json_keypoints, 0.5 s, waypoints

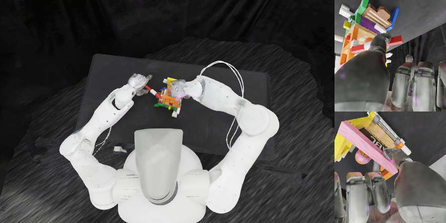R 474 -78 221, 32 -9 -94, -27 -96 0, 17, tips -42 -83 196, -41 -107 197, -24 -78 98, -3 -82 92, 18 -87 80. L 541 103 193, 34 -20 -92, 90 -19 38, 56, tips -51 61 200, -50 128 200, -25 75 101, -5 78 96, 15 80 86. Camera 42 -27 1288, 30 1 -96, 2 -100 -1
{"right": {"points": [435.1, -66.6, 333.7, 478.9, -59.6, 220.7, 468.8, -95.4, 220.7], "thumb": [-41.7, -82.6, 195.9], "index": [-41.2, -107.3, 196.6], "middle": [-23.6, -78.0, 98.2], "ring": [-2.6, -81.6, 91.9], "little": [17.5, -86.7, 80.2]}, "left": {"points": [500.1, 127.3, 303.4, 575.8, 95.8, 207.9, 506.9, 110.5, 178.8], "thumb": [-50.9, 61.1, 199.8], "index": [-50.1, 127.5, 200.1], "middle": [-25.4, 74.9, 100.6], "ring": [-5.2, 77.6, 96.0], "little": [15.2, 80.4, 85.8]}}

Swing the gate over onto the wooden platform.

{"right": {"points": [434.9, -66.8, 333.6, 476.4, -68.1, 220.6, 471.0, -87.3, 220.6], "thumb": [-41.8, -82.5, 196.0], "ring": [-2.7, -81.7, 91.8]}, "left": {"points": [524.6, 106.2, 303.9, 601.3, 74.4, 208.8, 529.8, 89.8, 178.8], "thumb": [-50.8, 61.3, 199.8], "index": [-49.9, 127.1, 200.0], "little": [15.2, 80.5, 85.7]}}
